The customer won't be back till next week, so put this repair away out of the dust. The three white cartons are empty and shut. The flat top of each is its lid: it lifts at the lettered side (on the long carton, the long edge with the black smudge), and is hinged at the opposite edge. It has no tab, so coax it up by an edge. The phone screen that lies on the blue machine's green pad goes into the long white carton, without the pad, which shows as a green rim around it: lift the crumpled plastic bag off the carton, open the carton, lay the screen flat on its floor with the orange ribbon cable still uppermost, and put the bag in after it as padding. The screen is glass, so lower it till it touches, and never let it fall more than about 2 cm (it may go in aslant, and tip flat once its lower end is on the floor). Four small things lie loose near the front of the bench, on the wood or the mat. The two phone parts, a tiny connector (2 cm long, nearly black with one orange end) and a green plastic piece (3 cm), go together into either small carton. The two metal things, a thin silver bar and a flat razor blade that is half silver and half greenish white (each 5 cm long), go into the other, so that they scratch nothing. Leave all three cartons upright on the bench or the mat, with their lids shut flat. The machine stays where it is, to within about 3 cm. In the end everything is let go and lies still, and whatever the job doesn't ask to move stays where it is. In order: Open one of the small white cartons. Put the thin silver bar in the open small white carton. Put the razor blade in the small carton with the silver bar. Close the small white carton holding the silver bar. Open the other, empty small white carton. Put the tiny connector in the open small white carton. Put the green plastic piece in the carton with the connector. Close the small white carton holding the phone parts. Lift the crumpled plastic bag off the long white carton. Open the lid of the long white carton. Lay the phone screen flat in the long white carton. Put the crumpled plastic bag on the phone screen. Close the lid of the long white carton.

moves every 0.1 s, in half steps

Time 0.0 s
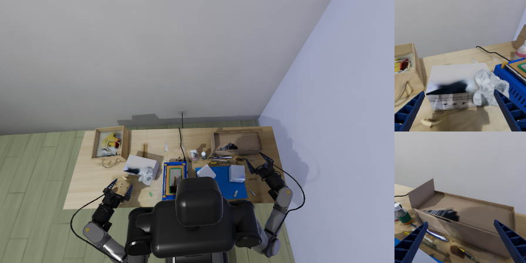C564 R594774340456526586589501545101e589757225 L392776300528527592596499471102e426758202

R494506496495492482500
R487512491492482463500
R475518482492470441500
R471526476491460425500
R468526474491454421500
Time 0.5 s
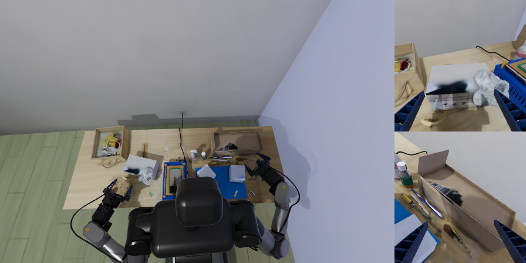C564 R590778337456549575573471562101e596751224 L392776300528527592596499471102e426758202

R468526472493450423500
R466528472496444428500
R468530472496440430500
R468530472496436434500
R468530472496432438500
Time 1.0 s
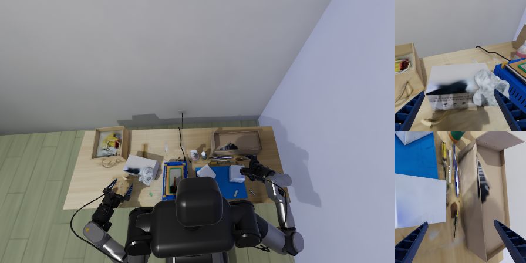C564 R582787330468581550494446584101e609738230 L392776300528527592596499471102e426758202

R472528472495430444500
R472524470495426446500
R474522466493424449500e547426555
R474522462493422451500e544418563
R481520457491420453500
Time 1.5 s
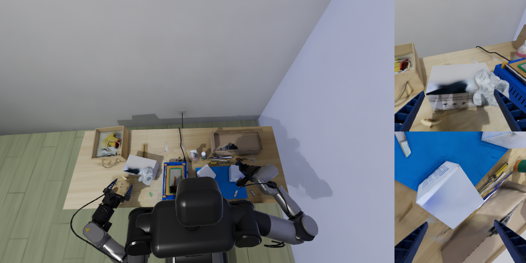C564 R577793322482593531427467560101e618724241 L392776300528527592596499471102e426758202

R479516451487420455500
R483516451487426459500
R483518453486430465500e505444582
R490532471491460479500e500470558
R498540492497486492500
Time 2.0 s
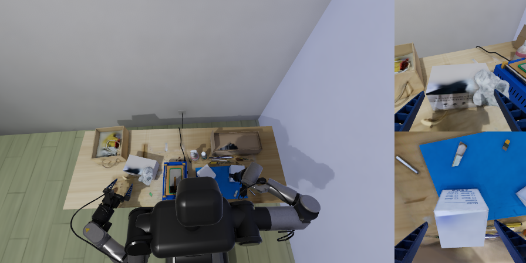C564 R573798311501599515400499508101e621712258 L392776300528527592596499471102e426758202

R498528498
R498508500
hold
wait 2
R500506502
R500514500
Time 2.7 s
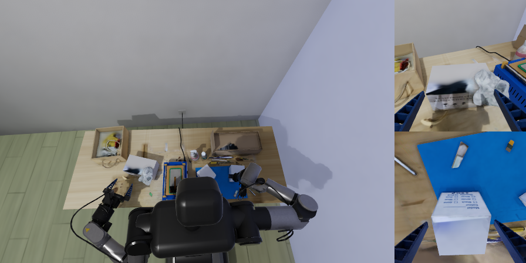C564 R573803310501599514400500507101e621715259 L392776300528527592596499471102e426758202

R498512498
R498506498e501486510
R500502500500500500487e501478512
R502502500500500498487
R500492500488500501493
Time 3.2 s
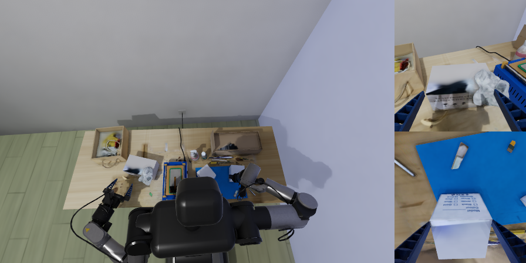C564 R573804310501599511400500507093e620714261 L392776300528527592596499471102e426758202

R500482502474500502495
R501474512470500502495e486496559
R499472518468500502495e482498569
R501480516482500501505
R499492516
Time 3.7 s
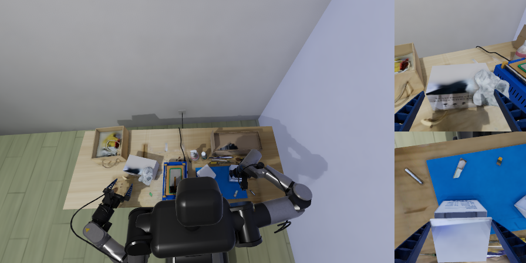C564 R573799311499599488400500506093e618715272 L392776300528527592596499471102e426758202

hold
hold
hold
R500498500500502500514
R500498500500502500509
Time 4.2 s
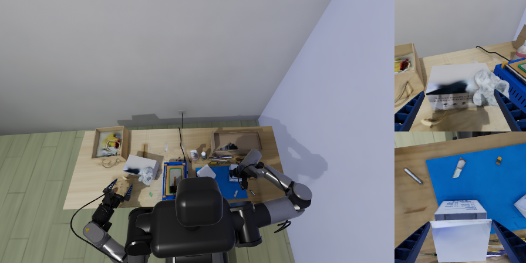C564 R573799311499599488400499507098e618713271 L392776300528527592596499471102e426758202

R501508478516500497506
R499518454532500496500e523414453
R501524454530498498500e516426461
R506524474524496497500
R504516492512500499460
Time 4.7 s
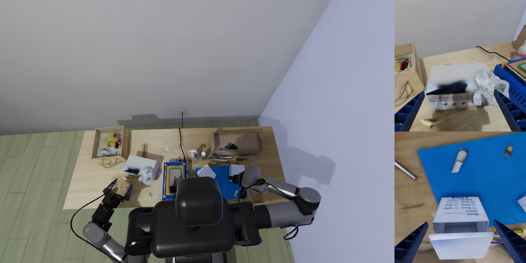C564 R573803307500599514400500506094e621703264 L392776300528527592596499471102e426758202

R503510490500500500460
R502504506500500500463
R501502512500500500482
R501494512500502500493
R501488510
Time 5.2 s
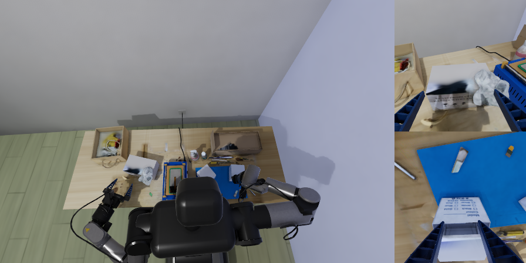C564 R573803308500599514400499507051e621703264 L392776300528527592596499471102e426758202

R501480512
R503474514
R503464520502500498500
R502456526502500496500
R503444544502500494500
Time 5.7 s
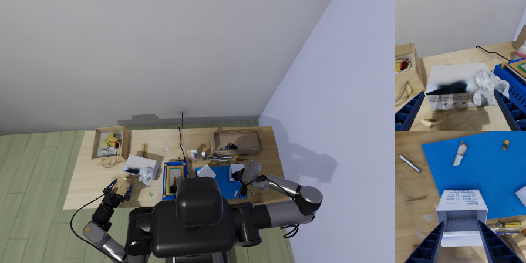C564 R574795312502599513400501507051e620700266 L392776300528527592596499471102e426758202

R502436560504500494500
R501442582506500494500
R502452590504500496500
R498472594
R500488590
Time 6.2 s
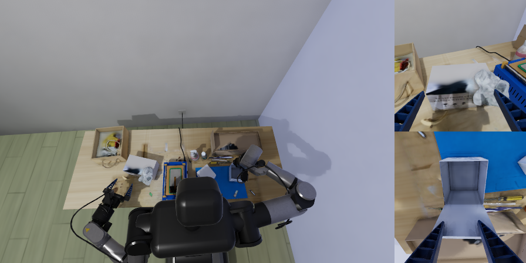C564 R575785332506599514400505507051e618707275 L392776300528527592596499471102e426758202

R498498560e484506539
R498500534e490484525
R503500514
R502500504
hold
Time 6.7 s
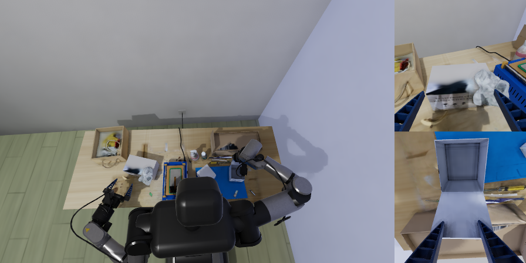C564 R575785338506599515400505507051e615707279 L392776300528527592596499471102e426758202

hold
R501478486498498498500
R502456472
R521490445483480491493
R543540417467462482493e502480496
R554570401461460484490e502488494
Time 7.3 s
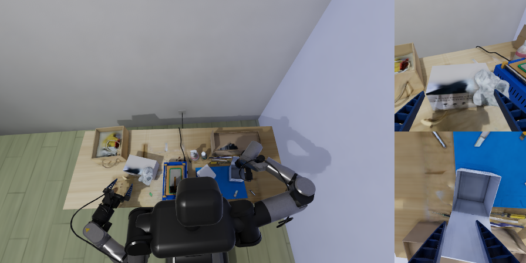C564 R579785327511599503401511490045e616703278 L392776300528527592596499471102e426758202

R556570403463458488493
R556574403464460492491
R558576399464460494494
R558578399466460496493
R558580401468462498495
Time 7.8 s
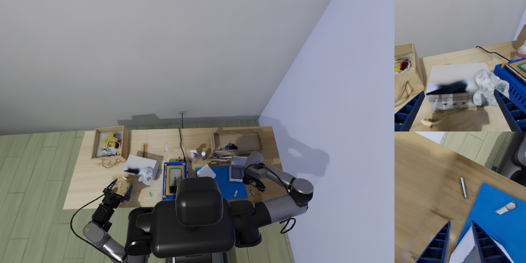C564 R595805301523595478417507445031e618706275 L392776300528527592596499471102e426758202

R547584417472468498495
R538588430476474499500e494542506
R517574459488486501500e491536511
R507556486
R500530502
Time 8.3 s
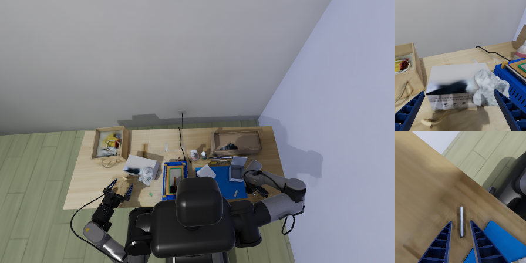C564 R601823290527592471426500432027e617714275 L392776300528527592596499471102e426758202

R500510496
hold
hold
R500508498
R502516498498502500500
R500518498
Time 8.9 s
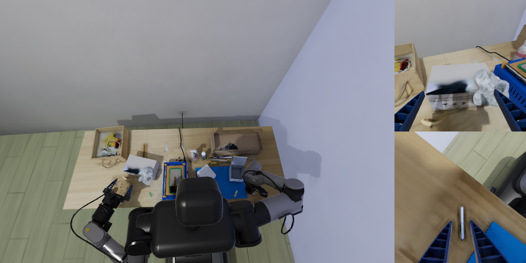C564 R601825290527592470426500433027e616716275 L392776300528527592596499471102e426758202

R500514496
R498508496
R500504498
R500502498500500500473e497492512
R500502498500500500473e497490512
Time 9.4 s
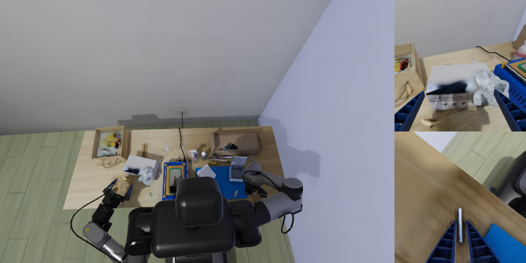C564 R601827289526591469426499433014e615717276 L392776300528527592596499471102e426758202

R502498502500500498487
hold
R498494500
R500488500
R502472500
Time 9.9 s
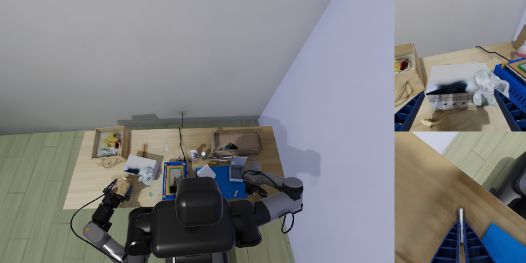C564 R601825289527591469426499433005e616715277 L392776300528527592596499471102e426758202

R500458502
R500472506
R500490506
hold
hold
R498470506502502500496
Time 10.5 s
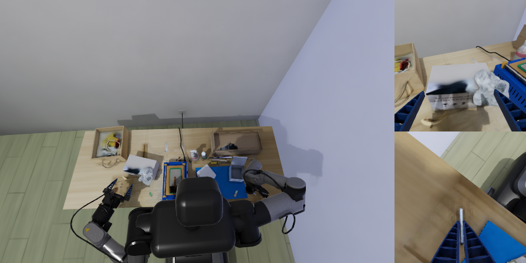C564 R601820290527591469426499433005e616711276 L392776300528527592596499471102e426758202

R495442510
R482416539508512500496
R464404564512520503496
R446412589518522505496
R434426596522522505496
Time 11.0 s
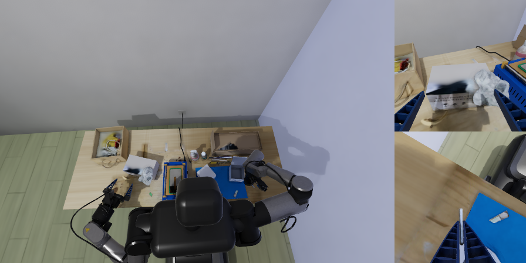C564 R592799302521594473416503445005e617702277 L392776300528527592596499471102e426758202

R420444599527524512496
R410458599531526516496
R423490575535528522496
R437518554538528526496e509474477
R477558517519516513496e505502488
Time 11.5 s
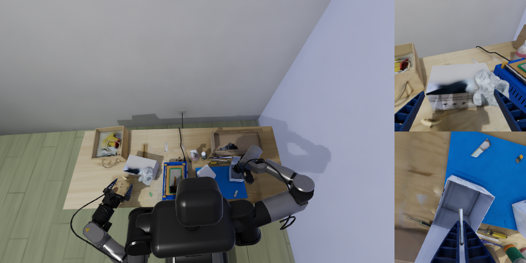C564 R574796322501600500405501468005e616701279 L392776300528527592596499471102e426758202

R498586494
R499600490
R499600488
R501580490
R501564490
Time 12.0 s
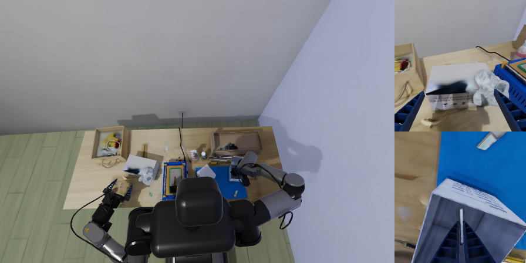C564 R574818322500600500405500468005e614712281 L392776300528527592596499471102e426758202

R500534494500500500514
R500514492498500500513
R500502496498500500510
hold
hold
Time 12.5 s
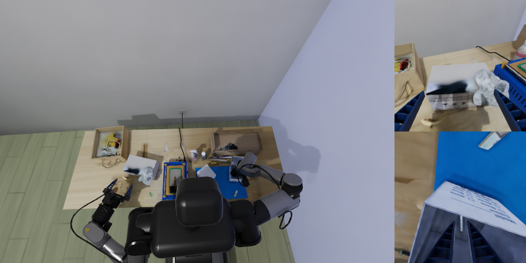C564 R574820321500600500405500468018e614714281 L392776300528527592596499471102e426758202

hold
R500474498
R498448498
R502422506
R500410506
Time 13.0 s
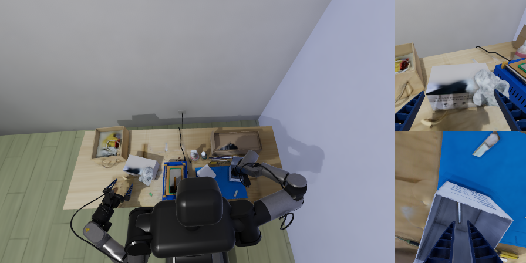C564 R574809320500600498405499468018e615708281 L392776300528527592596499471102e426758202

R492412494498506498500
R483420479494512498500
R467458452484526495508
R458492431479540491508
R461526421478550493511
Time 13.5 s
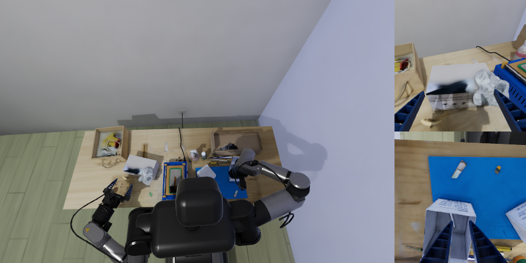C564 R567798309503599486400502495026e615704281 L392776300528527592596499471102e426758202

R475544422482556493507
R505564420492564498508
R523576419500568502506
R541576422500560504505
R540572432502546506500
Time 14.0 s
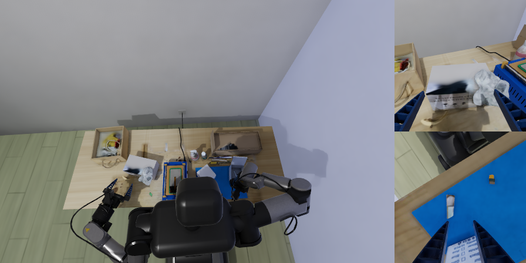C564 R569815292491599485412500548037e618706274 L392776300528527592596499471102e426758202

R529562460500526502500
R515552477498508498500
R500530494
R500510492
hold
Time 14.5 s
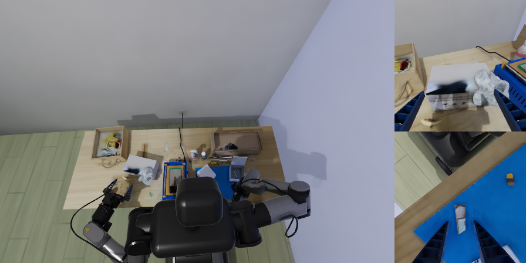C564 R572823288491599486416500554037e619709271 L392776300528527592596499471102e426758202

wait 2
R500510498498498500500
R498518496
R496516496
R500512496
R500510498
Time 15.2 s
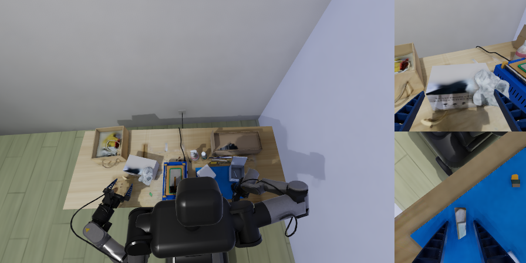C564 R572826288491598485416500554037e618711272 L392776300528527592596499471102e426758202

R500508498
hold
hold
hold
hold
hold
R500504500
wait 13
R500502500500498500463
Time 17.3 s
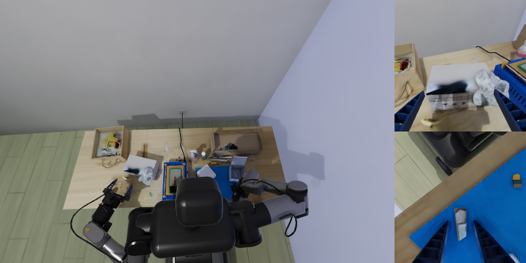C564 R571827288491598485416500554031e618712272 L392776300528527592596499471102e426758202

R500502500500498500463
R500498498500500500476
R502498498500500500487
R502492498500500500487
R500486500500500500487
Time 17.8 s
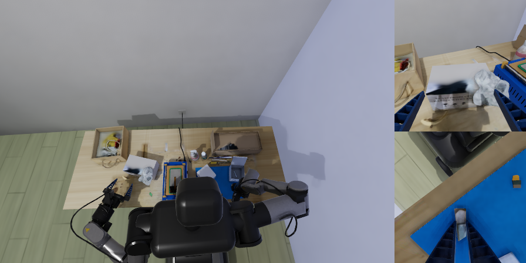C564 R572826288491598485415500553014e618711272 L392776300528527592596499471102e426758202

R500470500
R500458506
R500472508
R500488508
R500496504
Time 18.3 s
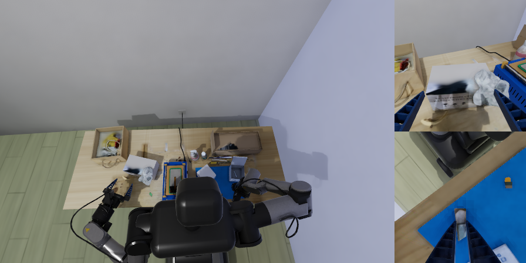C564 R572821287491598485416500554014e619707271 L392776300528527592596499471102e426758202

R500498504
R500498504
R500498504
R500498504
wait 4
R498474502
R498448504
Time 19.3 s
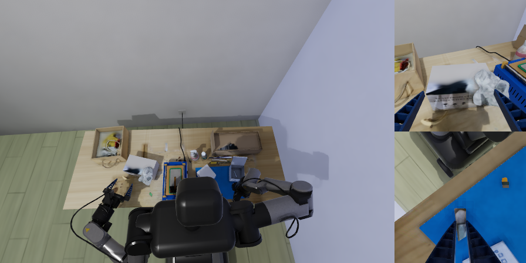C564 R571817288490598485416500554014e619705271 L392776300528527592596499471102e426758202

R492422528501504490490
R485408545499506482490
R475416579505508478490
R476432597509514477490
R489450614527520486490
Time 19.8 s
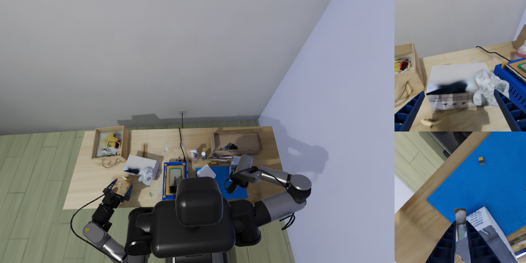C564 R569799300506599485422514561014e616704279 L392776300528527592596499471102e426758202

R506462623542524495490
R524494590542522503490
R530522562540518508490
R525562520518510505490
R512588497
